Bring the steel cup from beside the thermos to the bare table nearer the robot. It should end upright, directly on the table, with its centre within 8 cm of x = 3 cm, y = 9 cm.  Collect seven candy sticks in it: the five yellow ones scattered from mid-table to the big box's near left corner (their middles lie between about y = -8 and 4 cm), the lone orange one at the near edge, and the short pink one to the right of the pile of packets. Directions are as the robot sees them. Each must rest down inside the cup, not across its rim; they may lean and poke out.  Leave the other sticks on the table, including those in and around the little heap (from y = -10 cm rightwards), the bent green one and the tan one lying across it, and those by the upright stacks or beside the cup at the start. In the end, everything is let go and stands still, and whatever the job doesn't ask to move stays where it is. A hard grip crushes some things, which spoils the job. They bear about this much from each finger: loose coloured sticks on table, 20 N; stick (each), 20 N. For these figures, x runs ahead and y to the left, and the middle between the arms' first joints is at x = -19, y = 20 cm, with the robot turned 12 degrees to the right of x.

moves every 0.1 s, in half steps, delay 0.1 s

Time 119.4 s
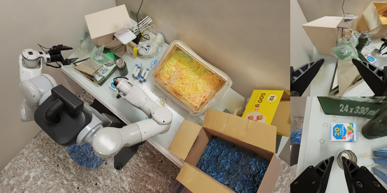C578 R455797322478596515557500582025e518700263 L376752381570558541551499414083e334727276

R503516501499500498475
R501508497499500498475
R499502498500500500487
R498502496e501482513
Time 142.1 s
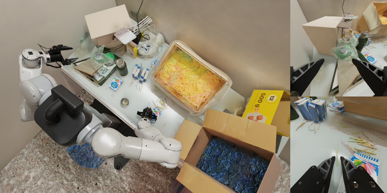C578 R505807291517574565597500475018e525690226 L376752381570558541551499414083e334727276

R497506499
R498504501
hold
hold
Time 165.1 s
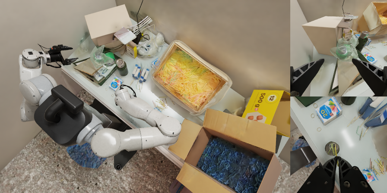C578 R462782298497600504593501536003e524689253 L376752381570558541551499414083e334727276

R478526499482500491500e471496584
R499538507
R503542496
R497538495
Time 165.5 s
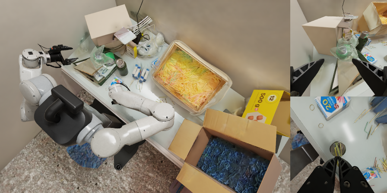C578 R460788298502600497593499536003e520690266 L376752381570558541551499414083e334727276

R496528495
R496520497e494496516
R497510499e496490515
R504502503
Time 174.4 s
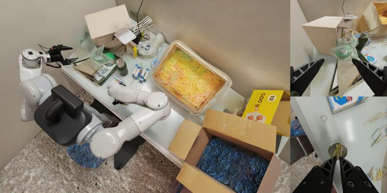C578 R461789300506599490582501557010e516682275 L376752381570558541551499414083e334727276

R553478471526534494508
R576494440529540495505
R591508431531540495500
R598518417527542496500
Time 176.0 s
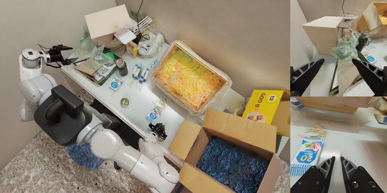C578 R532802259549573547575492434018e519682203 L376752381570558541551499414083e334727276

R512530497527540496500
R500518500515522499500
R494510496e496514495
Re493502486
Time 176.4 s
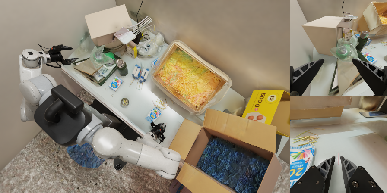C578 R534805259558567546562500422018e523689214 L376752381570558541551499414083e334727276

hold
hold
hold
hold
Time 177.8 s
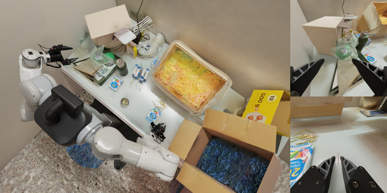C578 R535808259558567546562500422018e522691212 L376752381570558541551499414083e334727276

R500502496
R500502496
R501502497
R501502497
R500502496
R500504496497500499487
R498504496497500499487
R497504499498500501493
R499502494
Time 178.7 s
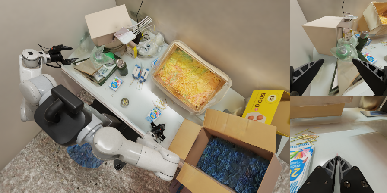C578 R535808260559566547562500422003e521691212 L376752381570558541551499414083e334727276

R494492496e492494477
R489482501e490488469
R478470510
R469466519
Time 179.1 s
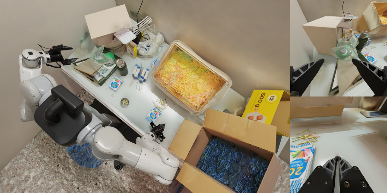C578 R533805260559567545562499422003e520690209 L376752381570558541551499414083e334727276

R479476516
R493490508
R500498500
hold
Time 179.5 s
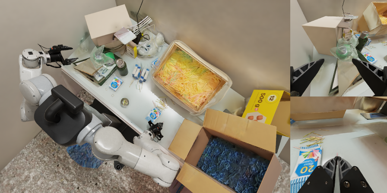C578 R530802262558567545562499422003e519687205 L376752381570558541551499414083e334727276

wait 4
R477486498489482501500
R455472494479462503500
R434466509476458505500
R420466531475460503500
R412470552478458504500
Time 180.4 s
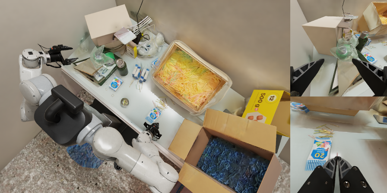C578 R517797263543577547582488444003e517682200 L376752381570558541551499414083e334727276

R414476558478456504500
R417478563476456505500
R416478566476456505500
R417478568478456504500e522528547
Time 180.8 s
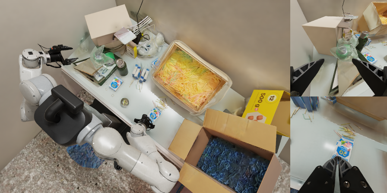C578 R499793274526587542596484476003e519683204 L376752381570558541551499414083e334727276

R416478566478456504500e522536561
R412482561477456507500
R412480563478456504500
R418478565478456501500
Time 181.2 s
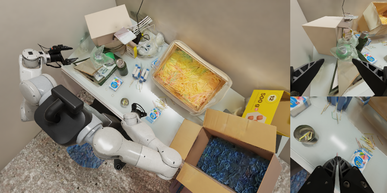C578 R482790285511594531598485510003e523690220 L376752381570558541551499414083e334727276

R416480566478454504500
R424484564478454504500e498528629
R429488564477456502500e486518635
R444502550477458502500
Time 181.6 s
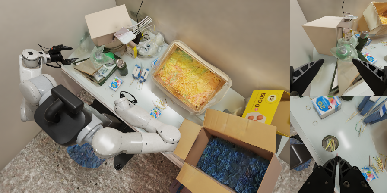C578 R464787296500599514590494544003e524695245 L376752381570558541551499414083e334727276

R461512540478456504500
R485528520486476502500e483486568
R501536513e489486543
R508538498
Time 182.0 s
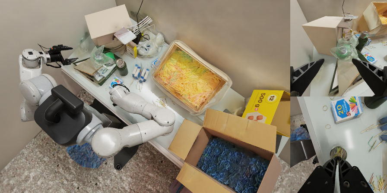C578 R459791301496600504580500560003e521695261 L376752381570558541551499414083e334727276

R505534497
R500526496
R497518495e493480532
R498510496e495474531
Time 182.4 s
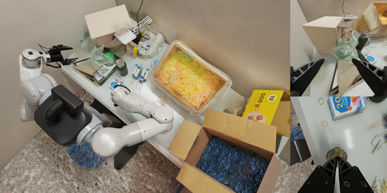C578 R458796301496600504580501560003e520695264 L376752381570558541551499414083e334727276

R507502501
R504502500
hold
hold
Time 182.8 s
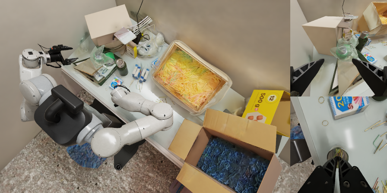C578 R459797301497600504580500560003e519692266 L376752381570558541551499414083e334727276

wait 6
R500500500500500500508
R500500500500500500508
R500480500500500500506e499464521
R500460500e502446523
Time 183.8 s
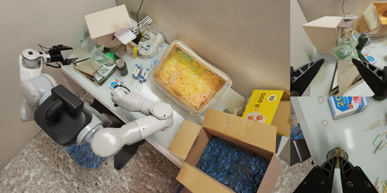C578 R459796301496600503581501559010e520690267 L376752381570558541551499414083e334727276

R502438504501498497534
R501428502502498499534
R499428503502498499540
R499432503502500499540e500428509
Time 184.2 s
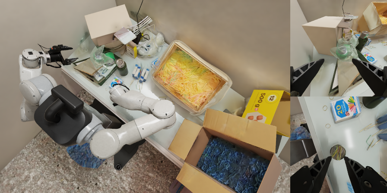C578 R460783301497600503580500560051e521679269 L376752381570558541551499414083e334727276

R497450504502498499531e494430516
R504466505502498499514
R502484499
R499494498e495486504
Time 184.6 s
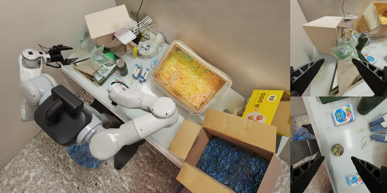C578 R460776301497600504580500560081e520670270 L376752381570558541551499414083e334727276

R496498497e495488509
hold
hold
hold
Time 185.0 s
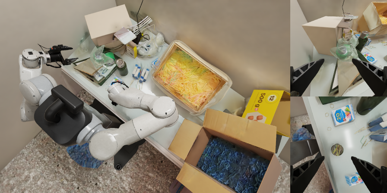C578 R460775301497600504580500560081e520669270 L376752381570558541551499414083e334727276

hold
hold
hold
hold
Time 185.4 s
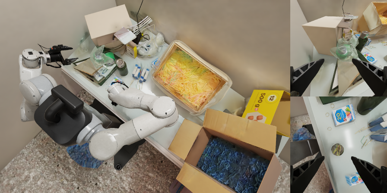C578 R459775301497600504580500560081e520669270 L376752381570558541551499414083e334727276

hold
hold
hold
hold
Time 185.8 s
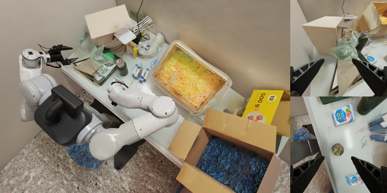C578 R459775301497600504580500560081e520669270 L376752381570558541551499414083e334727276

hold
hold
hold
hold
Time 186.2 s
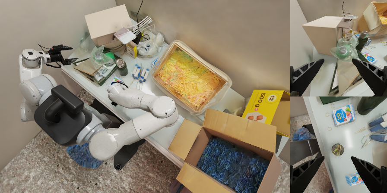C578 R459775301497600504580500560081e520669270 L376752381570558541551499414083e334727276

done
